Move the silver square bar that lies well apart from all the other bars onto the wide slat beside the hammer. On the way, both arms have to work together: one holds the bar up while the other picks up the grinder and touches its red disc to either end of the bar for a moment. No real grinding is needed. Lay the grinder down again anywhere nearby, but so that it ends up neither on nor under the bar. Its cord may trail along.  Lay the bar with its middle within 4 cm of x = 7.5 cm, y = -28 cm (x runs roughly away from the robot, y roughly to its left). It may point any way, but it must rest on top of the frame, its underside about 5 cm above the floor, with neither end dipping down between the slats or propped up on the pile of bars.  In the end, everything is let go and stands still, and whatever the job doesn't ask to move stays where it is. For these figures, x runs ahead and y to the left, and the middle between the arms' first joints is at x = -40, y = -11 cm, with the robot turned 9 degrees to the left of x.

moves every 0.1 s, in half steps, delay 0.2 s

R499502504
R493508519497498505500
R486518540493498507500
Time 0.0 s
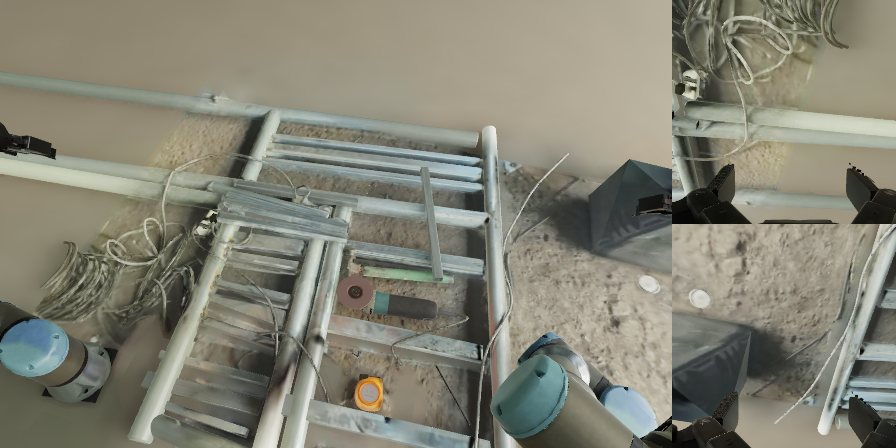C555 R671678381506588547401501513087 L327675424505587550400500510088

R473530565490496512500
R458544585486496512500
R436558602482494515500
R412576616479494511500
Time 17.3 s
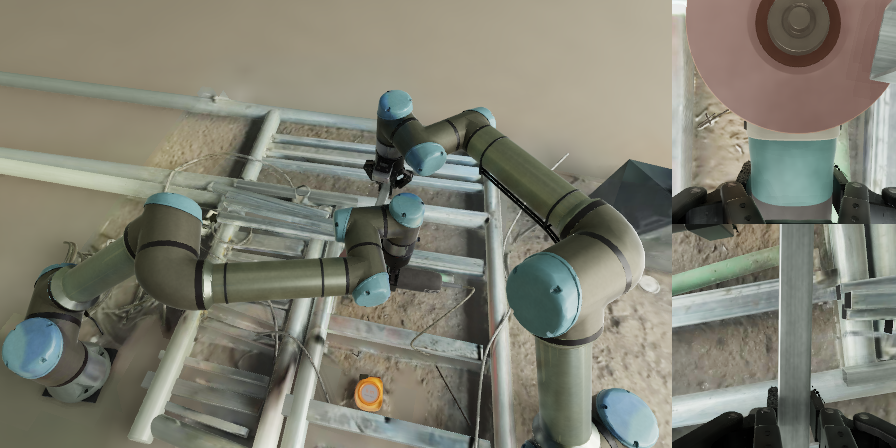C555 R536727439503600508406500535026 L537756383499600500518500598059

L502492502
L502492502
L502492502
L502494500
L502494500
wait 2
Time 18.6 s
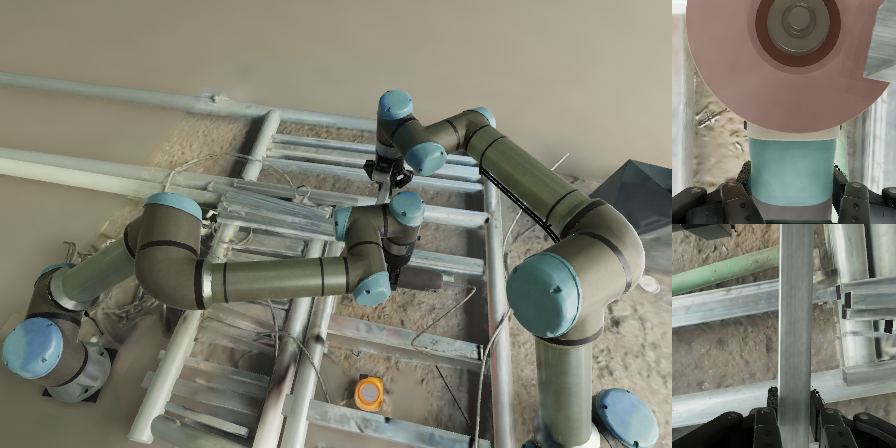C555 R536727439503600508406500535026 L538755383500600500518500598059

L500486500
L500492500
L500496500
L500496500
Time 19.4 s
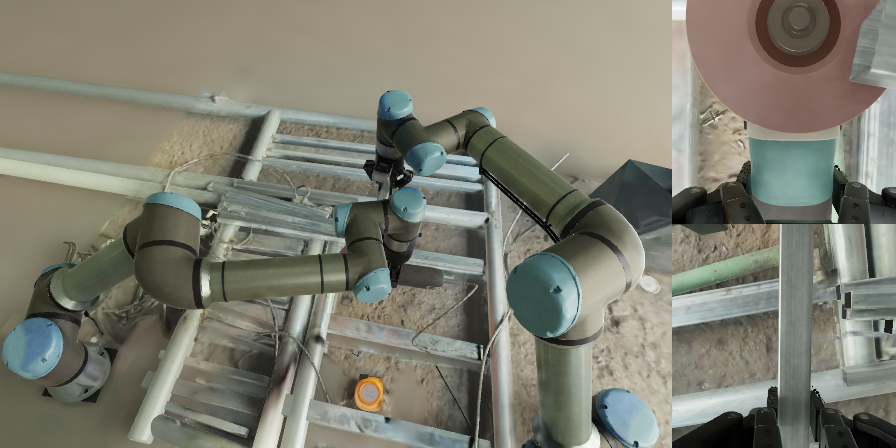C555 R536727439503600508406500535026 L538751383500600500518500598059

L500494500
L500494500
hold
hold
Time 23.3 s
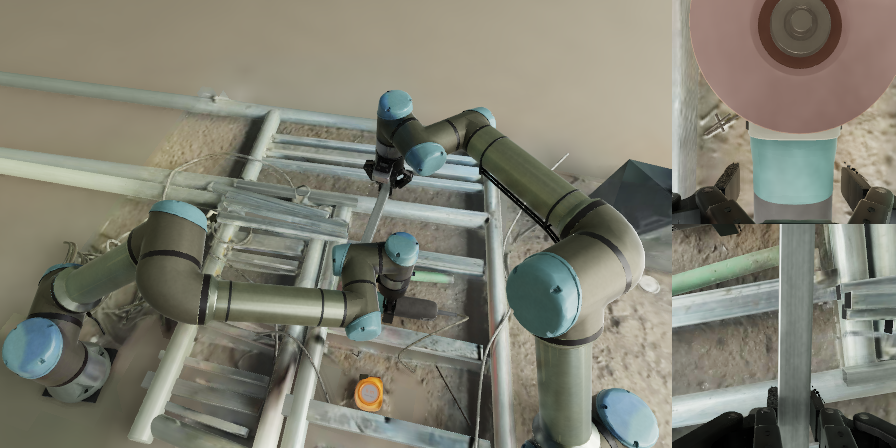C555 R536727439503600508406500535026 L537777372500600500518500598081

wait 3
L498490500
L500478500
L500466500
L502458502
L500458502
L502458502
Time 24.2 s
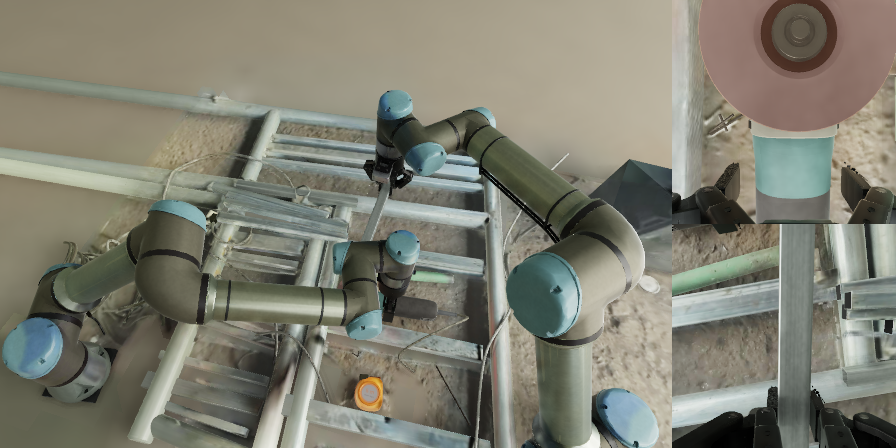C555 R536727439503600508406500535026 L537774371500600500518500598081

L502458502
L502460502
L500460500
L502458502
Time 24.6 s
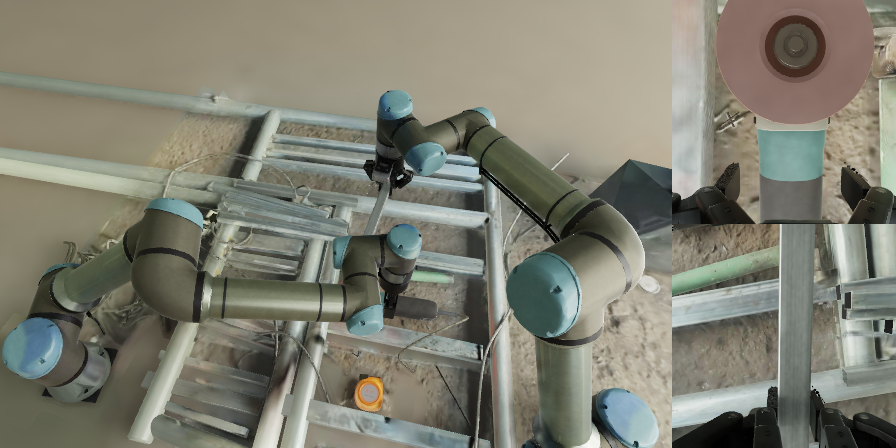C555 R536727439503600508406500535026 L537768371500600500518500598081

L502458502
L502460502
L500472500
L500482500
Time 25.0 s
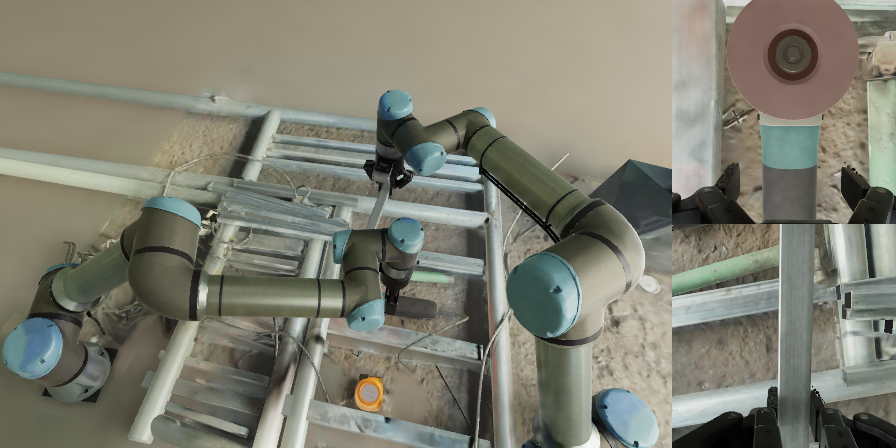C555 R536727439503600508406500535026 L537762371500600500518500598081

L500490502
L500492502
L500494502
L500494502
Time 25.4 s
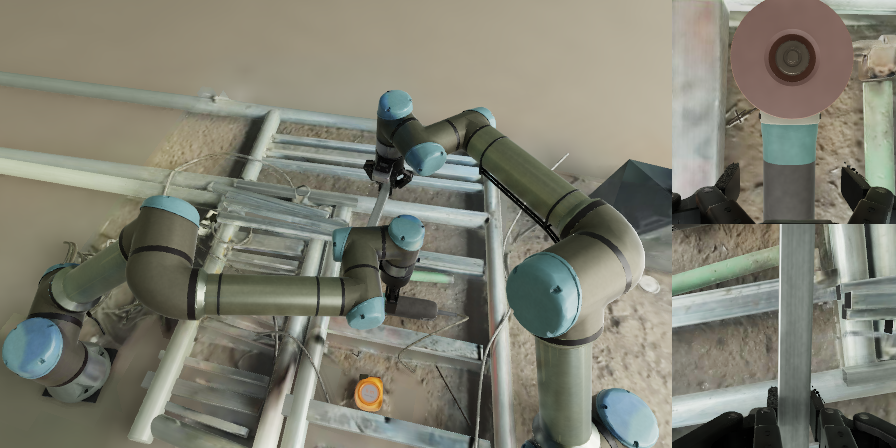C555 R536727439503600508406500535026 L537761371500600500518500598081

L500496500
hold
hold
hold
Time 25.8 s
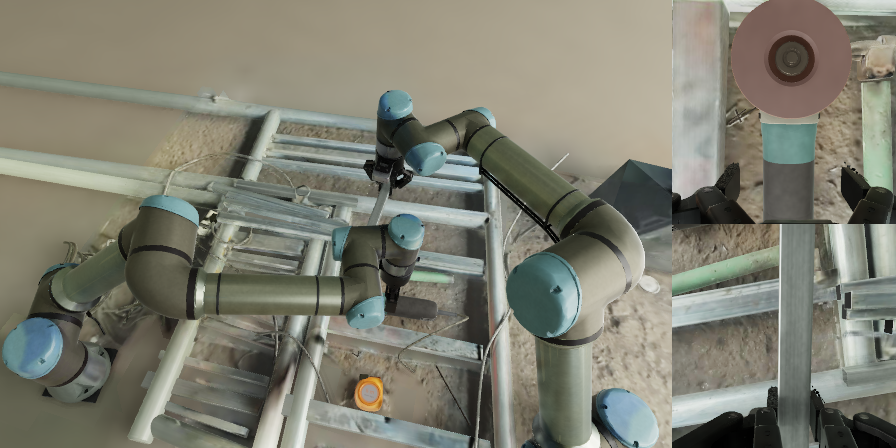C555 R536727439503600508406500535026 L537760372500600500518500598081

L492490497
L470464486
L435430473
L401402460
L372390456
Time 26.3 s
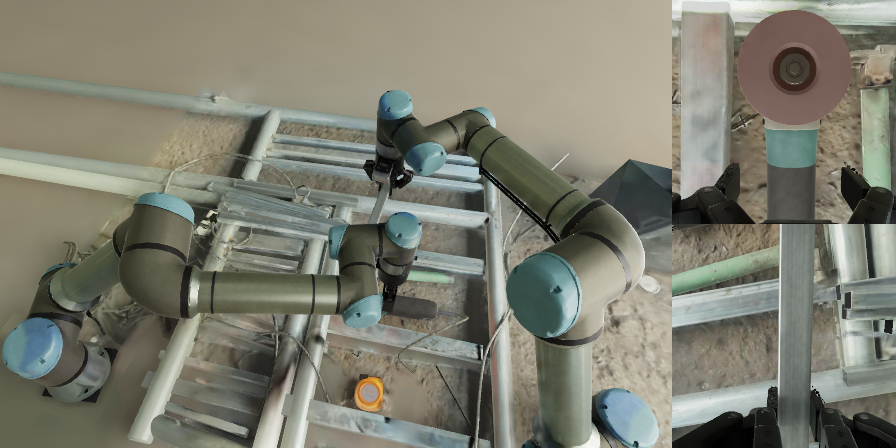C555 R536727439503600508406500535026 L533756370500600500518500598081

L354392454
L344408458
L351428465
L375450474
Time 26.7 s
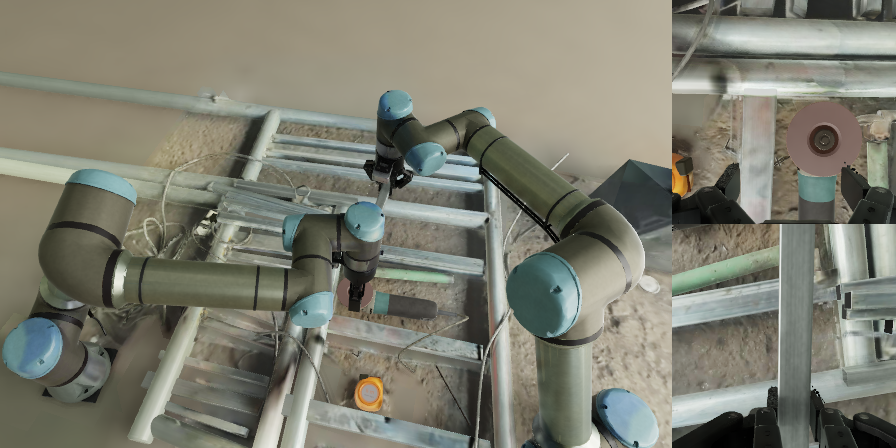C555 R536727439503600508406500535026 L510737362500600500518500598081

L419472483
L465490493
L493500497
hold
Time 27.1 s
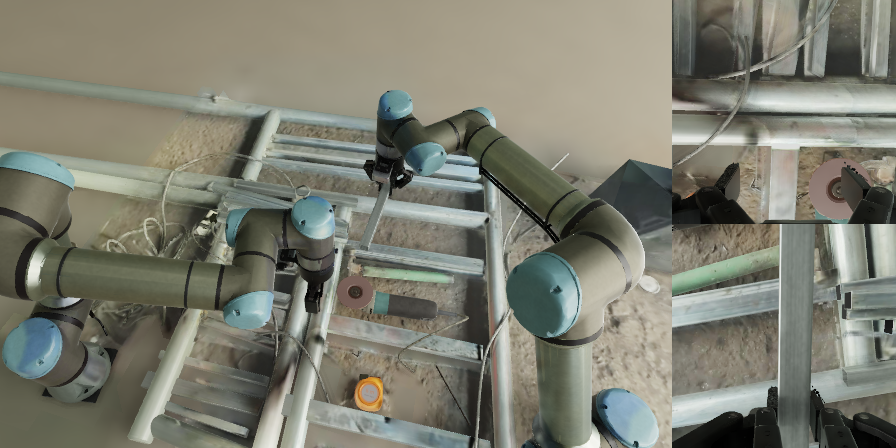C555 R536727439503600508406500535026 L489728358500600500518500598081

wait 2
R502500500500502500490
R506504497500508500490
R511508490500518500490
R518510485500528502490
R523510480500536502490
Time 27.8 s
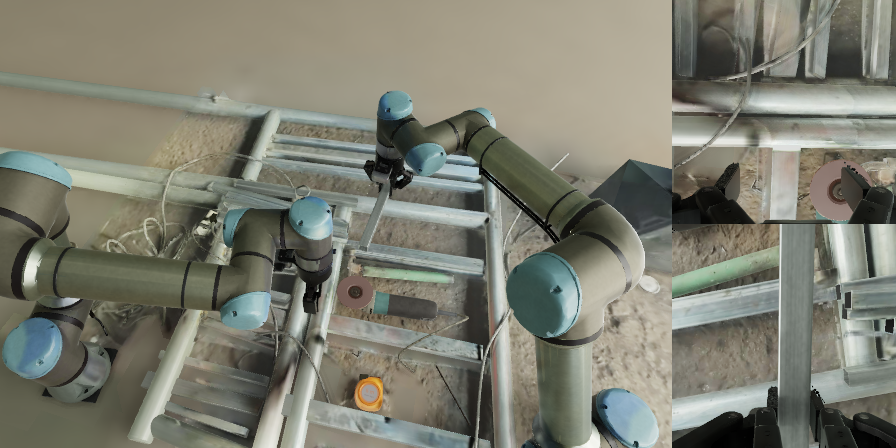C555 R537729438503600507408500540026 L489728358500600500518500598081

R529514476501542504490
R532516469499548504490
R536520467499552504490
R537522462498556502490
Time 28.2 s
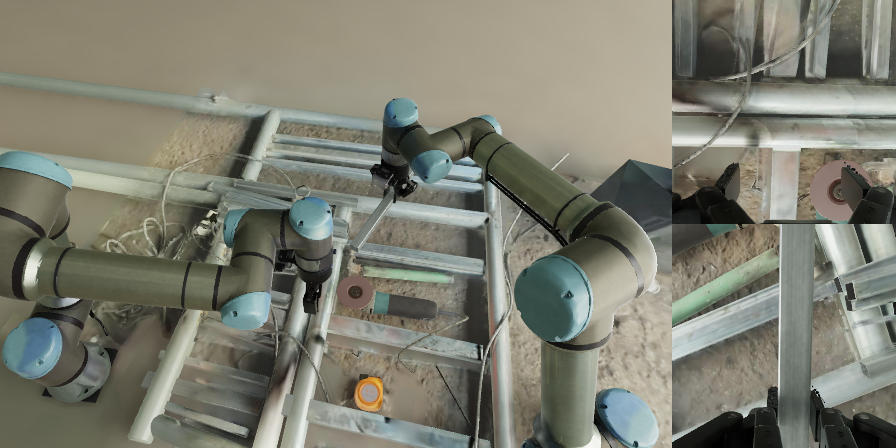C555 R542732434503600506421499562026 L489728358500600500518500598081

R541524460498560502490
R542524456498562502490
R542524456501562504490
R540526452500560502490
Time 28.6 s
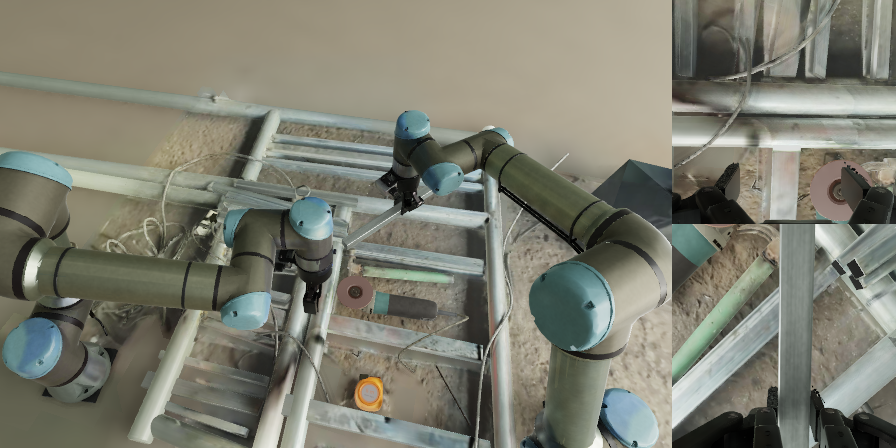C555 R549736426504600503449499586026 L489728358500600500518500598081

R538524454500558502490
R536524454498556500490
R534522457498552502490
R530522459498548500490
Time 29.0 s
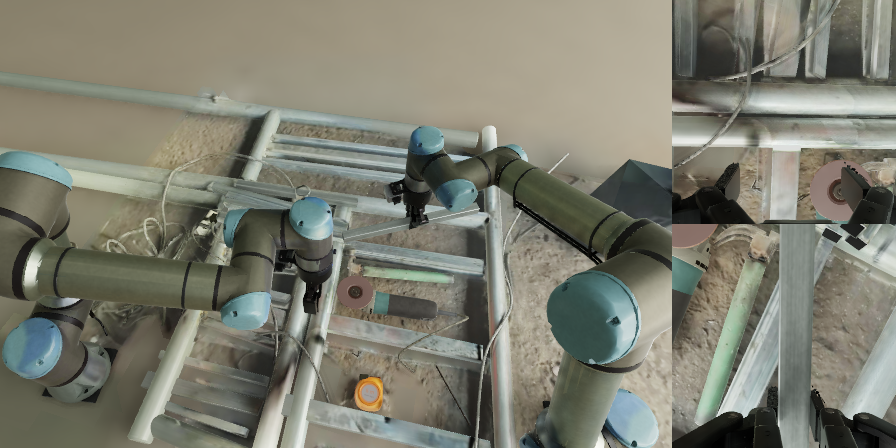C555 R555741419504600502480499598026 L489728358500600500518500598081

R525518464500540500490
R520514471500534500490
R517510479500524500490
R510506488500516500490
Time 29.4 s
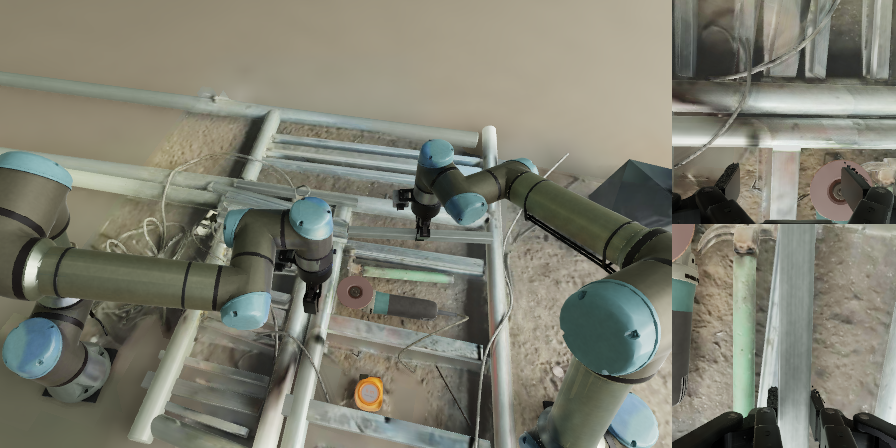C555 R560745411504600500512500599026 L489728358500600500518500598081

R505502495500506500490
hold
hold
hold
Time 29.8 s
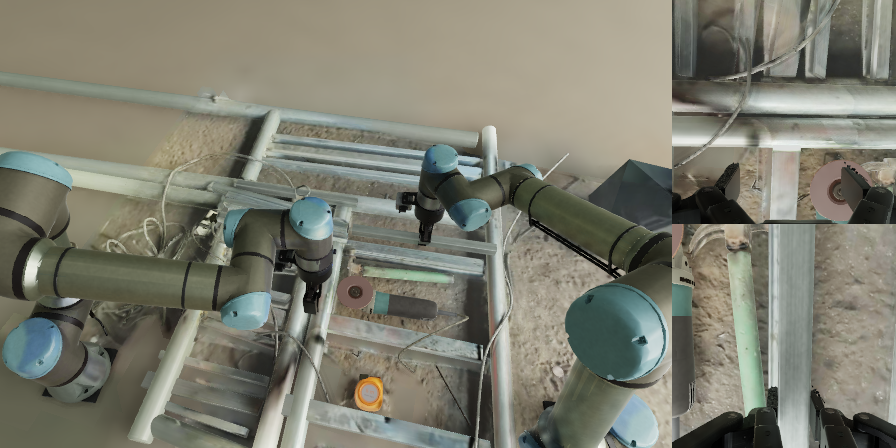C555 R562746409504600499518500598026 L489728358500600500518500598081

hold
R500510500
R500522500
R500534500
R500534500
R500534500
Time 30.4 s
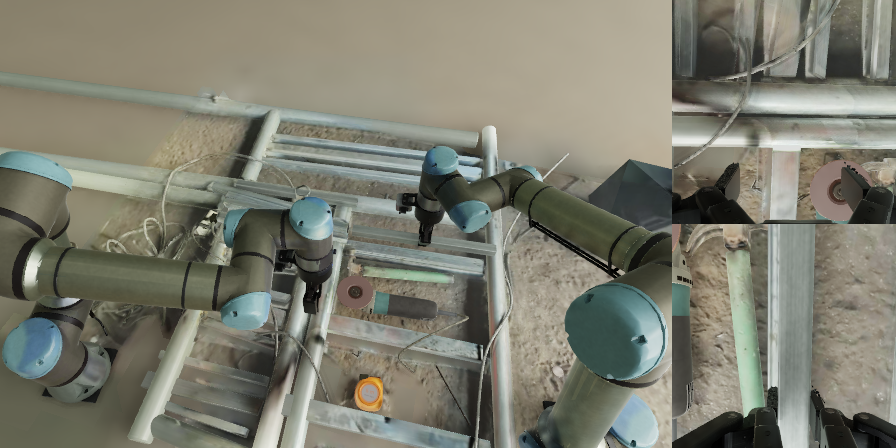C555 R562749409503600500518500598026 L489728358500600500518500598081

R500534500
R500538500
R500536500
R500534500
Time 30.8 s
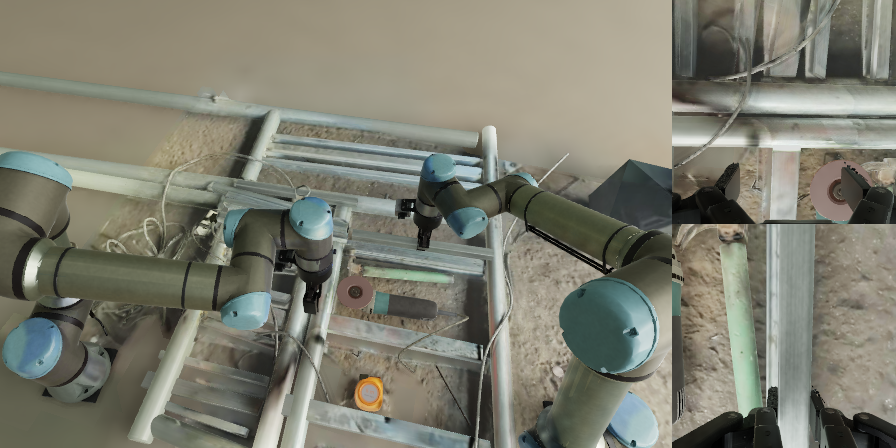C555 R562755409503600500518500598026 L489728358500600500518500598081

R500534500
R500536500
R500534500
R500526498
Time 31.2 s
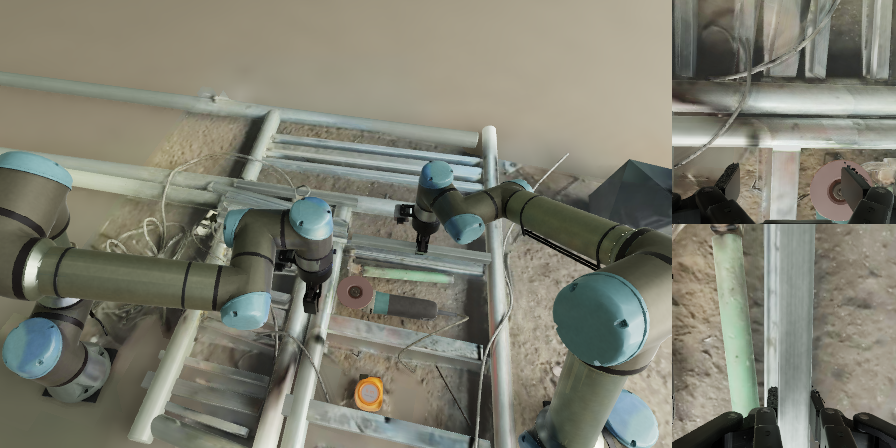C555 R562761409503600500518500598026 L489728358500600500518500598081

R500520498
R500514498
R500510500
R500506500500500500522
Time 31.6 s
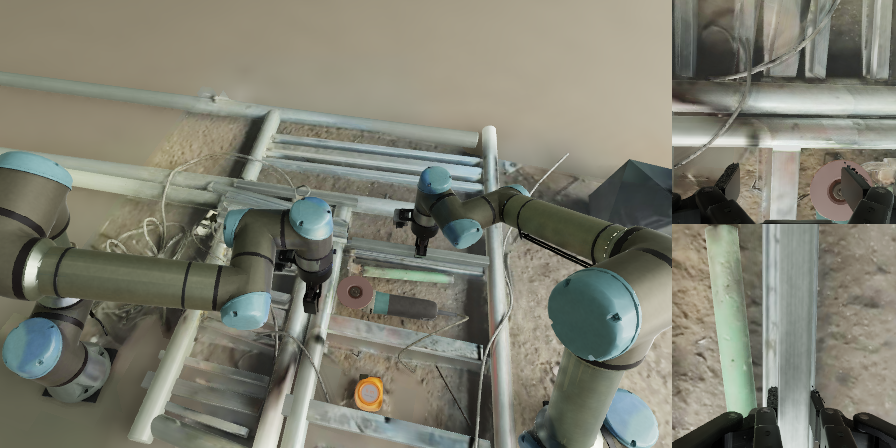C555 R562764409503600500518500598026 L489728358500600500518500598081

R500504500500500500522
R500504500500500500522
R500502500498500500514
hold
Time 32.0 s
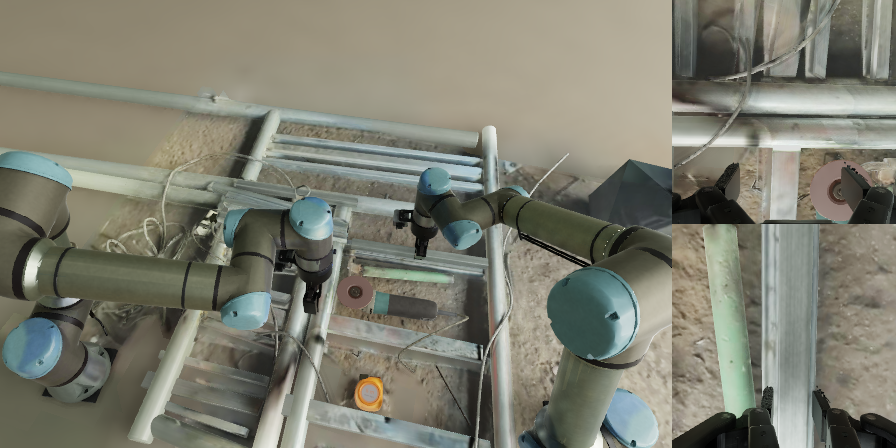C555 R562765409503600500518500598046 L489728358500600500518500598081

hold
hold
hold
hold
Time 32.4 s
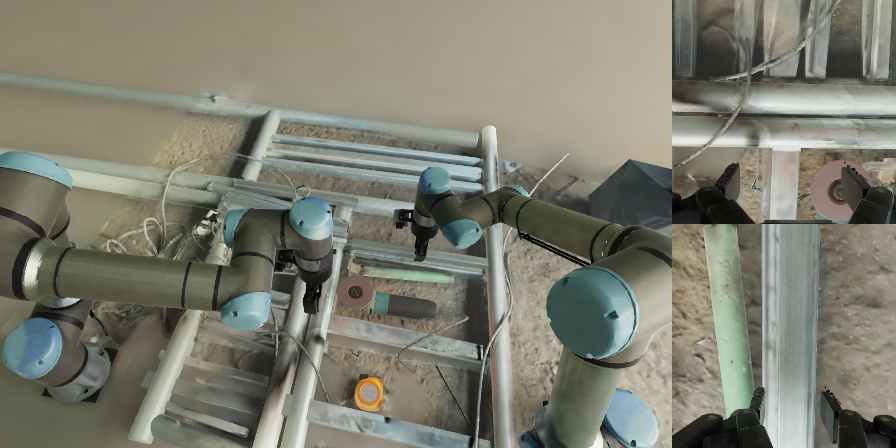C555 R562765409503600499518500598048 L489728358500600500518500598081

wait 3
R500488500500500500539
R500476500500500500539
R500466500502500500538
R500464500502500500525
R500466500500500500512
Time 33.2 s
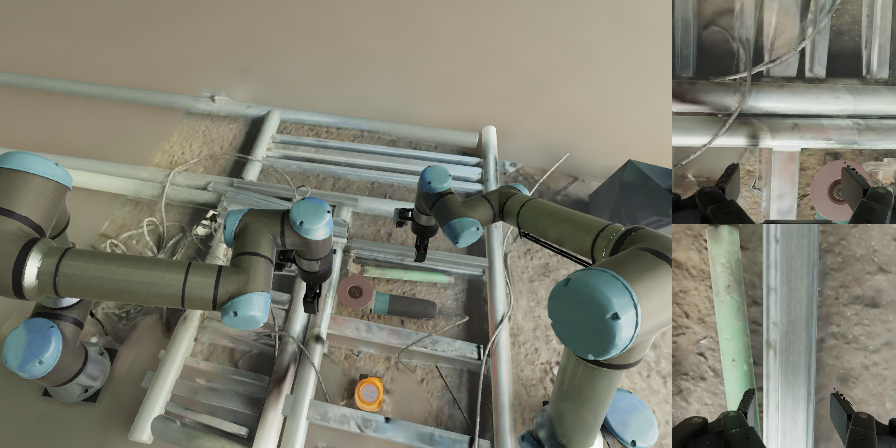C555 R562762409503600499518500598075 L489728358500600500518500598081

R500464500
R500464500
R500464500
R500476500
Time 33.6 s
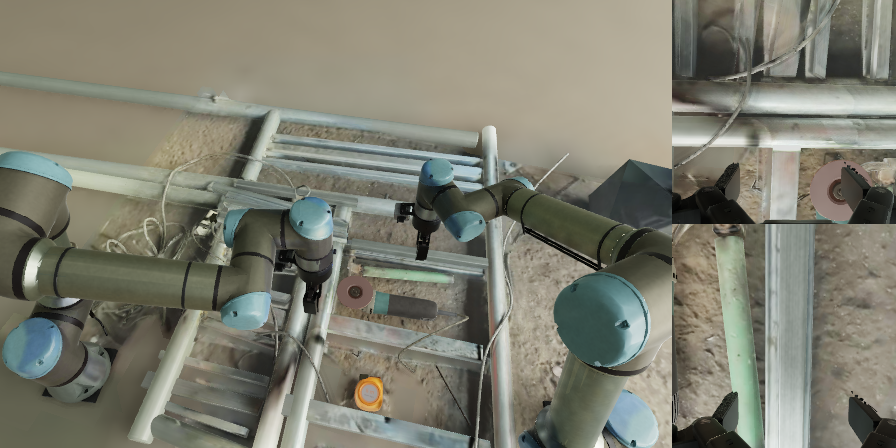C555 R562757409504600499518501598087 L489728358500600500518500598081

R500488500
hold
hold
R498482502
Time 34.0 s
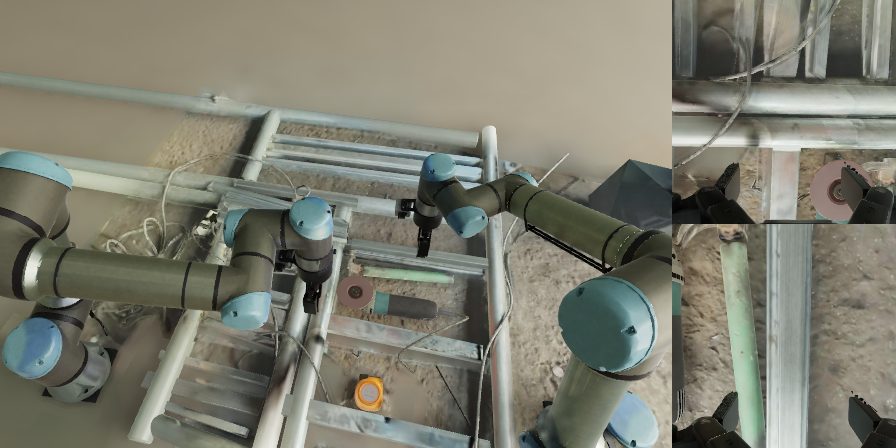C555 R562753409503600499518501598087 L489728358500600500518500598081

R495438509
R494378513
R495332509
R500318498
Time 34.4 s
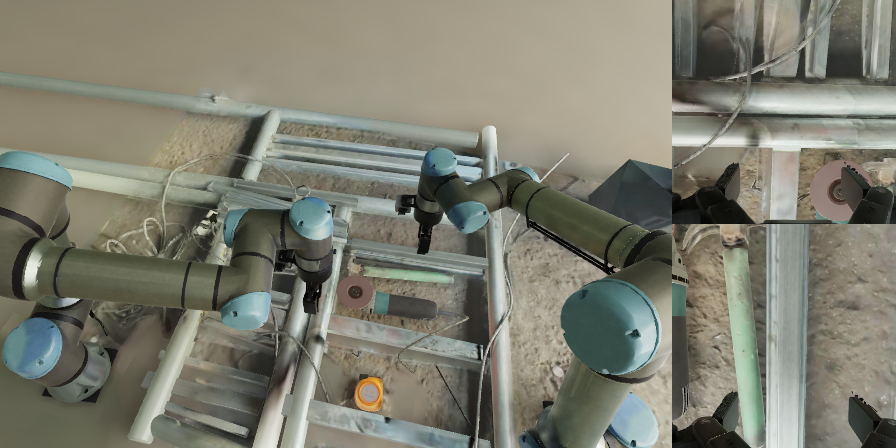C555 R562747410503600499518501598087 L489728358500600500518500598081

R505338489
R504388487
R503448492
R500486498
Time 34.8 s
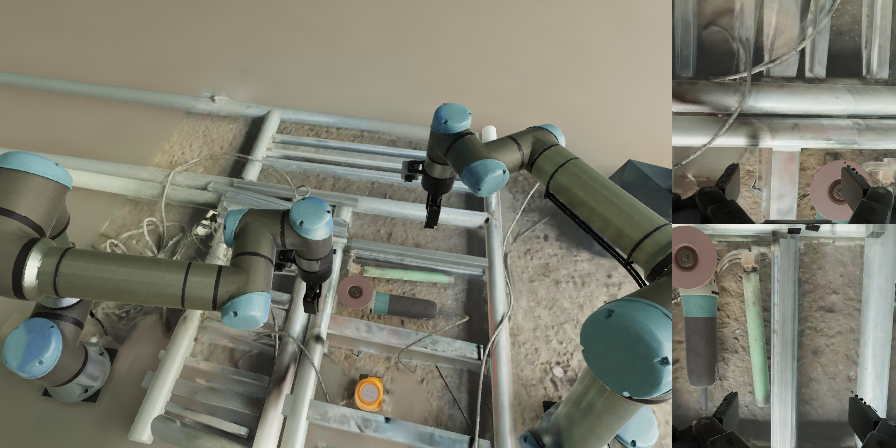C555 R562714409503600499518500598087 L489728358500600500518500598081

hold
hold
hold
hold
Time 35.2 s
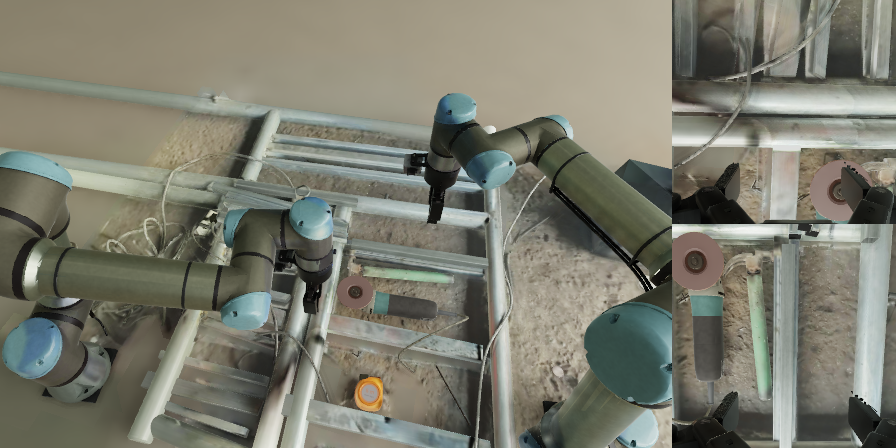C555 R562712409503600499518500598087 L489728358500600500518500598081

hold
hold
hold
hold
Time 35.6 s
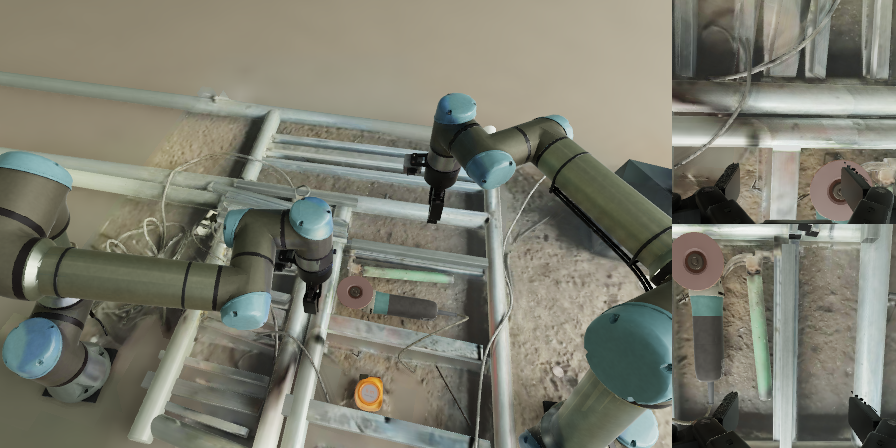C555 R562712409503600499518500598087 L489728358500600500518500598081

hold
hold
hold
hold
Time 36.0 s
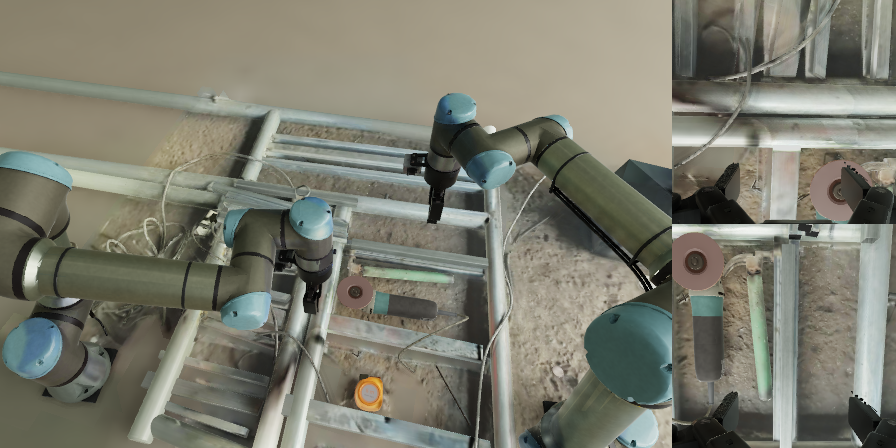C555 R562712409503600499518500598087 L489728358500600500518500598081

hold
hold
hold
hold
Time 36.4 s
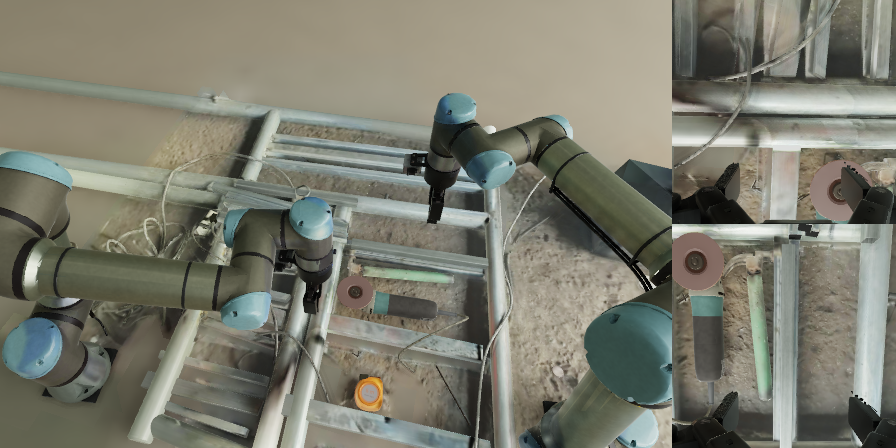C555 R562712409503600499518500598087 L489728358500600500518500598081

done
